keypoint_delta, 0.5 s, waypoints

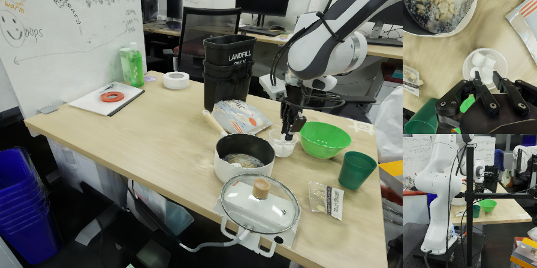R 287 397 632, 1 100 -2, -5 2 100, 34. Camera 465, 2 54 84, 100 -4 0

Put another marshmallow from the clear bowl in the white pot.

R499519502497500518498498495
